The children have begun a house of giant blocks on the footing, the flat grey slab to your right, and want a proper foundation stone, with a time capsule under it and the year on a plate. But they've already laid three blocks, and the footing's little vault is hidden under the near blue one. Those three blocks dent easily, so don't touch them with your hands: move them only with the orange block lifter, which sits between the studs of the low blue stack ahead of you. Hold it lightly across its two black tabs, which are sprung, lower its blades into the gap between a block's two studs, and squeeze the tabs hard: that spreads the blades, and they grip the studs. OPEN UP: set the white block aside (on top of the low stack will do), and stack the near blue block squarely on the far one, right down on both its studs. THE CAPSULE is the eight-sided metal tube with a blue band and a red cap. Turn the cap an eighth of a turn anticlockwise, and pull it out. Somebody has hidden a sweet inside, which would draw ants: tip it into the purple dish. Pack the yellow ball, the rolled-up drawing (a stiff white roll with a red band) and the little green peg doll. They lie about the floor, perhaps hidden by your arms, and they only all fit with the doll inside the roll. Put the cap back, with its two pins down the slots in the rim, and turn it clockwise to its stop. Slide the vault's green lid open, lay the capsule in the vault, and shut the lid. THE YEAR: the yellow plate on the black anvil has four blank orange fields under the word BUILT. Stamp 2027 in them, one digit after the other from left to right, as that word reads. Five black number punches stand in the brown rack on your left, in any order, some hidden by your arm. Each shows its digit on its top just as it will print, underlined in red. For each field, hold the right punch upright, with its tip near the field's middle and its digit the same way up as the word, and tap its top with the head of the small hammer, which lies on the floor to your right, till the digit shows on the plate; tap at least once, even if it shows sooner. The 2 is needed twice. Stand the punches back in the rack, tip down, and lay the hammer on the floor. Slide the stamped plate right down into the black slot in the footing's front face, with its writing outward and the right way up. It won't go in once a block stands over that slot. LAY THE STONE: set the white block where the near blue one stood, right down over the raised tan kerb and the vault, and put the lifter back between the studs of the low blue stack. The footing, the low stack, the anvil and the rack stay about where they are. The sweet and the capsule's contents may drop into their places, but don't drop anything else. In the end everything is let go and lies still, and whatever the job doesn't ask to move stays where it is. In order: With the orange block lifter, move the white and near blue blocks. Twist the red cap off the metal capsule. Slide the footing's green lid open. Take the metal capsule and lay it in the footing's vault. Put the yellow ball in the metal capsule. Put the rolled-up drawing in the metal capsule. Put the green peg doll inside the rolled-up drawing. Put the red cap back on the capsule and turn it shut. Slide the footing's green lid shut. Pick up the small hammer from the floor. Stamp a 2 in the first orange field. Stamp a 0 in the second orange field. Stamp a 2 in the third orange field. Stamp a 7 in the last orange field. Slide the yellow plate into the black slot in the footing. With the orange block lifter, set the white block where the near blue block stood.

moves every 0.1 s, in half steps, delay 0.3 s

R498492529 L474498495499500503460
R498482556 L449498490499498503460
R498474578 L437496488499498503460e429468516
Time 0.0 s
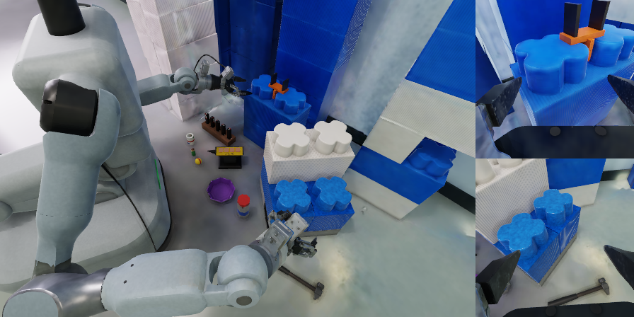C552 R545664316559558556568503427102e411627267 L515665484593528522524499403102e357656441

R498480552e513480482 L460498492499498503470e449472534
R498482550500498500500e516470475 L467518493499498509482
R496486557 L461538493494496513491
R493478578498496501500 L452550497493492515500
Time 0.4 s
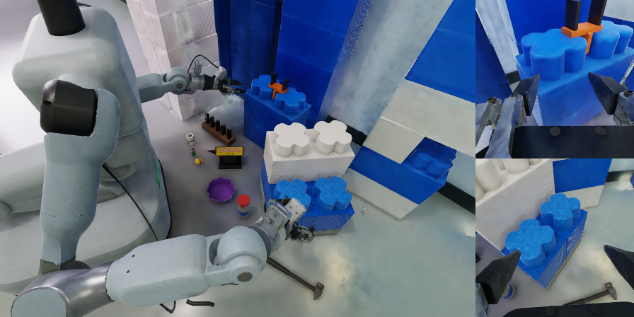C552 R545661326559558556567503426102e413629267 L506665483592530523525498403057e349653441

R498480552e524476480 L470530499495494510500e474482523
R498484550e528458468 L471534498495496510500e476482533
R496488557 L464546496496496517500
R491482576496496501500 L455562496493492520500
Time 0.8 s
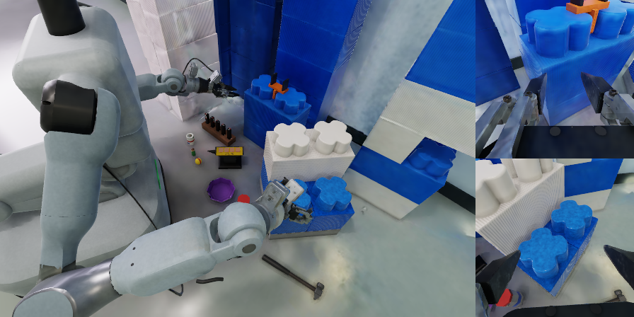C552 R545658337558559556568503427102e417625264 L498672482588539526529497404044e344650442

R496484551e544446468 L473534497495494510500
R495488549e542460480 L471536496494494511500e485486523
R495492560 L461550498493492515500e483484528
R493482578 L455560496495494519500
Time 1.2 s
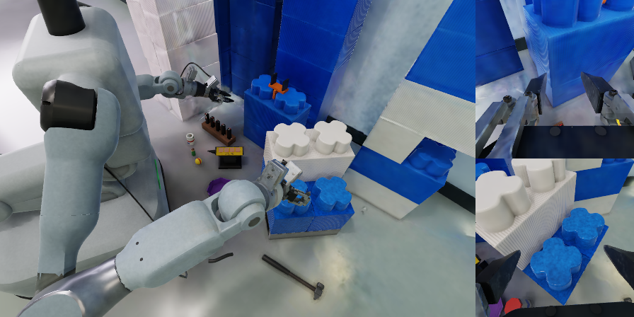C552 R545654348558560556568503427102e424618259 L492680482583549528533498406043e340647444

R496486551e551460487 L473538495494496513500
R495488549498498501500e555458487 L472538500494494511500
R497492559 L464548501493492515500e491490521
R495484577 L453562501493492520500e489488528
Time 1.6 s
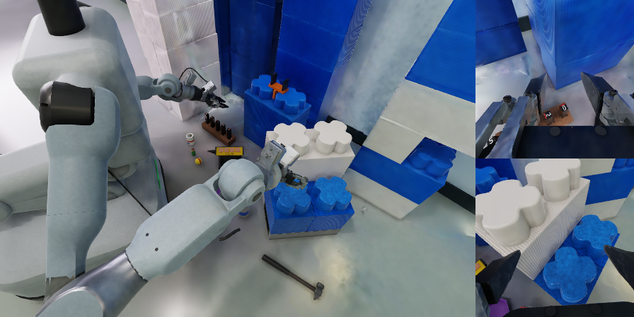C552 R544652359557560556568502427102e434614257 L485690482576558529538497407043e337645447

R496488551e552482506 L471538498496498512500
R496488551e553484510 L471540496496496512500
R499490560496498500500 L461550500493492515500e498494516
R494486579 L454562496492490518500e496492523
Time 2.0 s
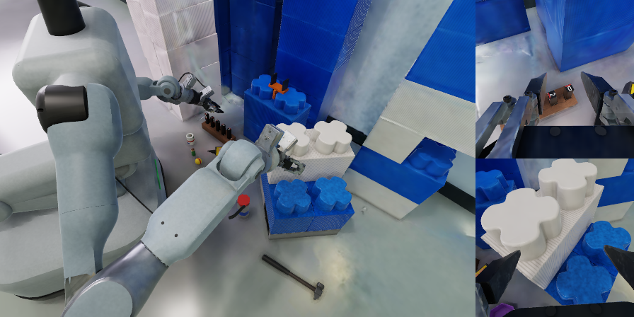C552 R544650371557561555568502427102e445611258 L478698482568567530543497410043e336644449

R497486553e556488517 L472538500498496511500
R498490550e553492521 L473540495494496513500
R501492559498500501500 L461550500494494517500e502496523
R496488579 L456558502492492518500e503494529
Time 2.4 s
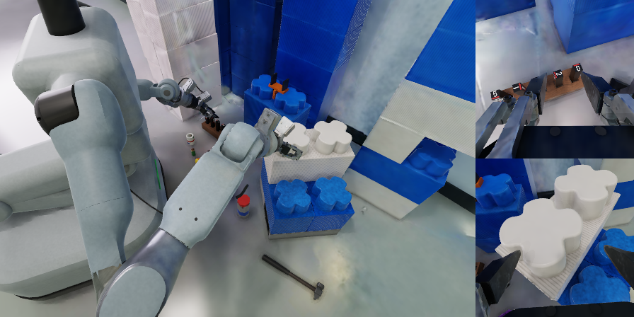C552 R543648382556562555569502427102e456611262 L471708482560574531547498412043e336643451

R498490552e553490527 L473536502496496512500
R500492549497498499500e550492530 L491514499
R502494557 Le501486542
R498490578 Le500480556
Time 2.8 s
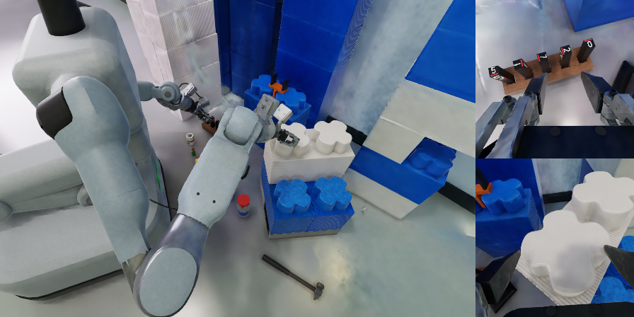C552 R542647394556562555569502427102e467612269 L464717482550581529551500414043e336642455

R499494548e543492533
R500496545e543490535 L500502496
R502496557498500501500 Le503484542
R498494578 Le505478554
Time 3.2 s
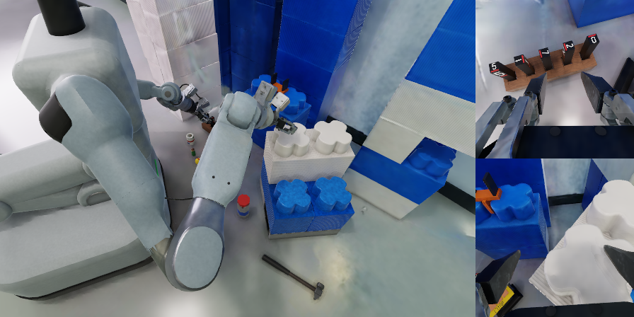C552 R542646405555563554569502428102e477614278 L463718482549582530552500414043e337640461

R501496547
R500498545498498501500e540482538
R501500558e550476554 Le505484536
R501494577 Le509480546
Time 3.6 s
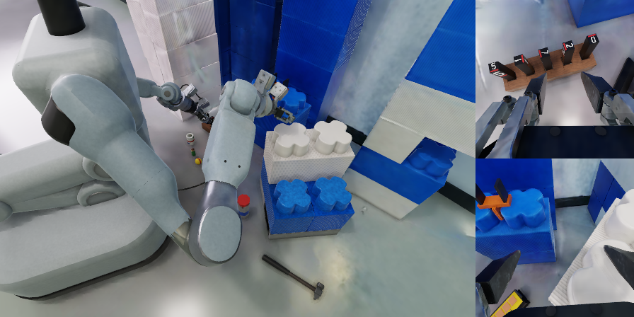C552 R542645417555563554569502428102e486616289 L463718482549582530552500414043e338638468

R501500547
R500502545e532480544
R502502557498502501500e539474558 Le506486528
R499498575 Le508484533
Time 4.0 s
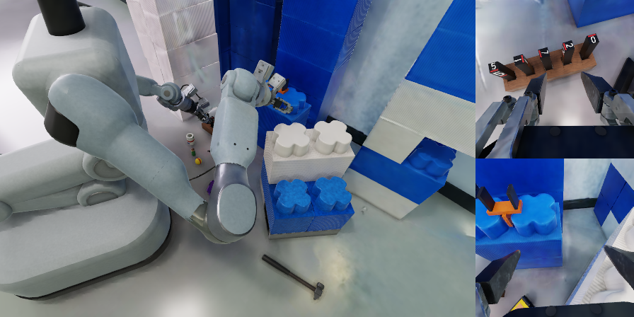C552 R541645428554564554570501429102e493614299 L463718482549582530552500414043e339635474

R503500546
R503504542498500501500e525474542
R502506557e532466556
R501502575 Le507488523
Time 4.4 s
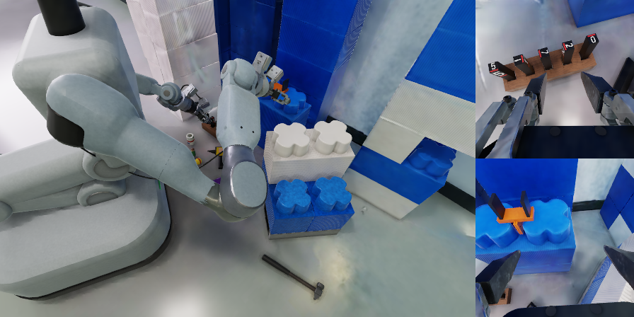C552 R541645440554565554570501429102e499612310 L463718482549582529552500414043e340634478

R502504544 Le509484529
R503506542498500501500e519470544
R505506558e523462560
R501504570
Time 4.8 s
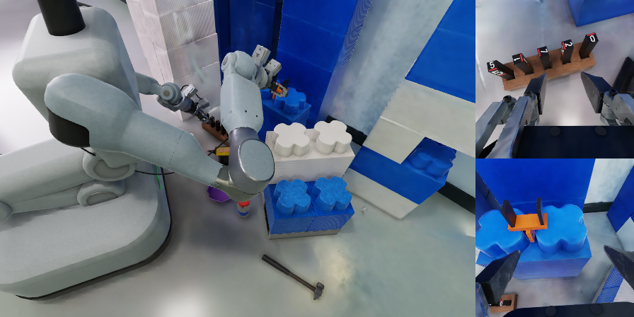C552 R540646451553565554570501429102e503608321 L463718482549582529552500414043e341633479

R502506544497500499500
R504506533e511474539 Le506490517
R505504535e512466536 Le507488519
R503500535
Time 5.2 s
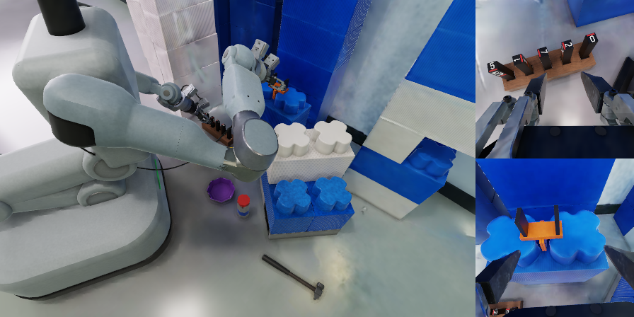C552 R540647462553566553571501429102e506604332 L463718482549582529551500414043e342632481

R502502527498500501500
R502502521
R503502518e507472519
R501502515e508468516
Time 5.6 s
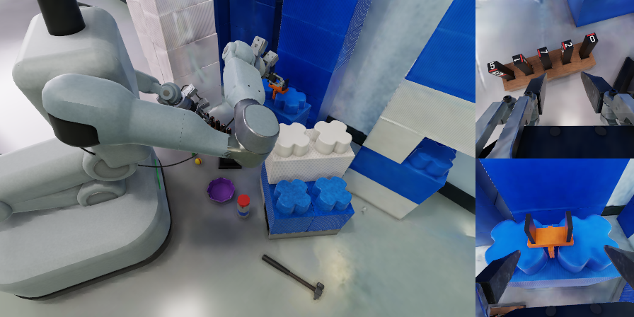C552 R540648469553566553570500429102e508600339 L463718482549582529551500414043e342631484

R505498513
R501500515 Le504492511
R500502517 Le505492513
R500500511e504480511
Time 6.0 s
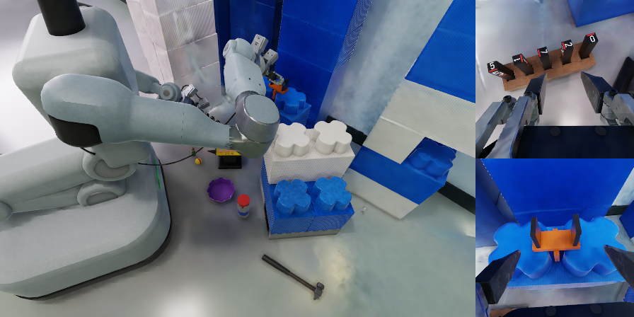C552 R540649472553567552570500429102e508597343 L463718482549582529551500414043e343630484

Re504480505
R504496499
hold
hold
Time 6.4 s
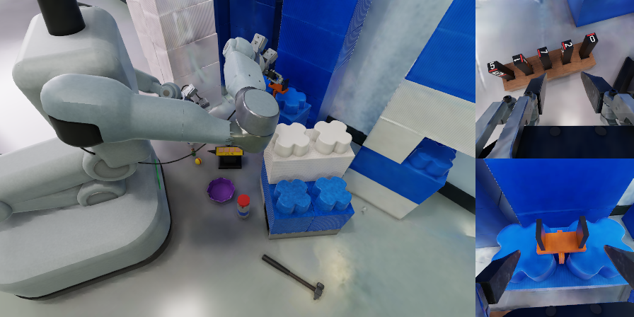C552 R540649475553567552570500429102e508595345 L463718482549582529551500414043e343630485

R516514513
R526526522
R529532521
R517522511
R514516510
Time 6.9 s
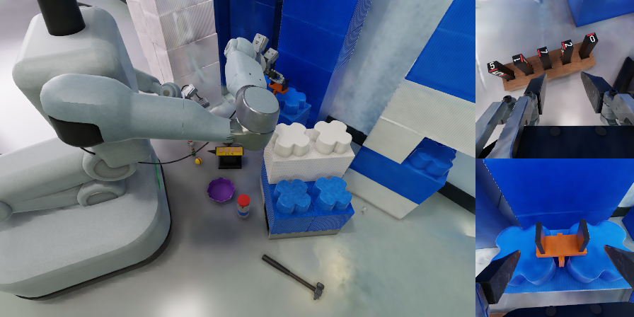C552 R542650477553567553571500429102e508594346 L463718482549582529551500414043e343630485

R513514512500502500500
R513516512
R510514509e499492513
R509512507e500490511
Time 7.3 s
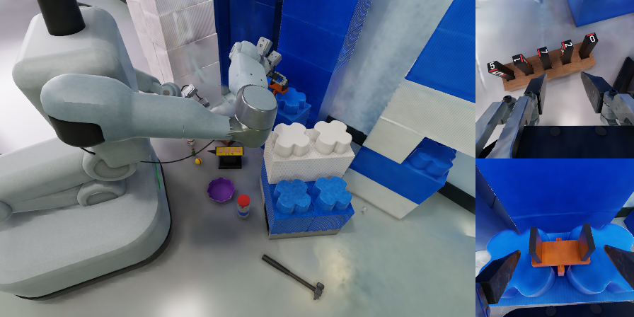C552 R546654479553567552570500429102e508595349 L463718482549582529551500414043e343630485

R511510506
R510510509
R510510509
R507506506
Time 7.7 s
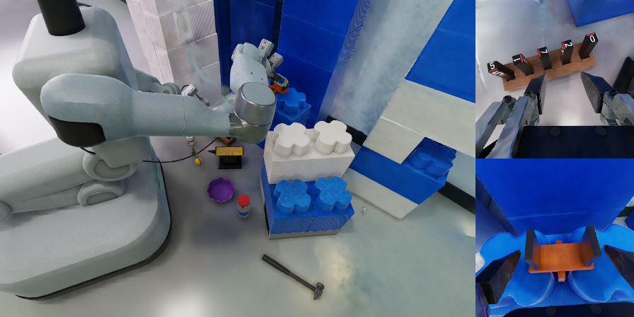C552 R548657481553567552570500428102e507595352 L463718482549582529551500414043e343630485

R503504501
hold
hold
hold
